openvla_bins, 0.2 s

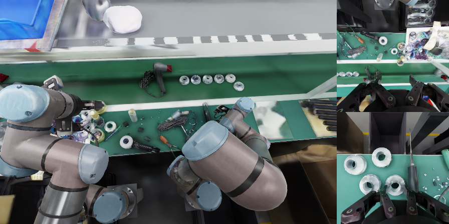R 345 93 993, -5 42 91, -99 6 -8, 54. L -327 -24 611, -11 -2 99, -99 5 -11, 87. Camera 968, 5 -42 -91

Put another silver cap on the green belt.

128 128 129 128 128 128 144 128 128 128 128 128 128 255
